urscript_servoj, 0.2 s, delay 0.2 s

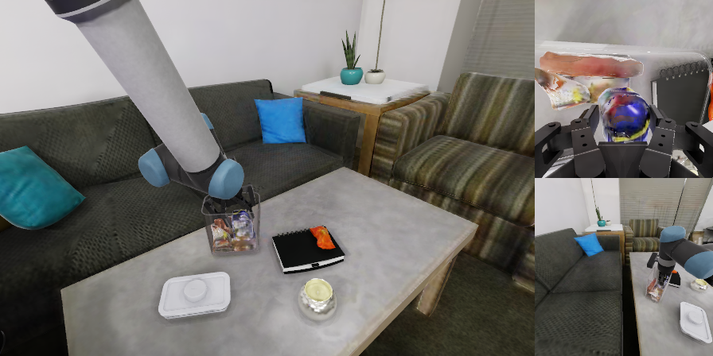R joints -172 -7 72 -164 -106 -41, 708 170 110, 19 -25 -95, 71 -63 31, 54. Camera 303 -309 576, 65 59 -48, 67 -74 -2
servoj([-2.9978, -0.1291, 1.2607, -2.8637, -1.8487, -0.7139])
rq_move(92)

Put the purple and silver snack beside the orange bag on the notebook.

servoj([-2.9932, -0.2901, 1.3171, -2.7528, -1.8519, -0.6911])
rq_move(91)
